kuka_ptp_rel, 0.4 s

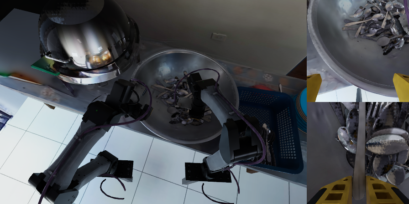R joints 16 91 66 -67 4 -60, 259 -171 95, -1 -6 -100, 97 -25 0, 13. L joints -29 58 64 -56 1 1, 235 96 246, 56 -33 -76, -51 -86 0, 93. Camera -102 12 909, 46 3 -89, 4 -100 -1

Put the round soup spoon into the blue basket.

R: PTP_REL {A1 -5.63, A2 -3.34, A3 7.80, A4 -8.86, A5 -0.65, A6 6.89}
R: GRIP(0.0)
L: GRIP(93.0)
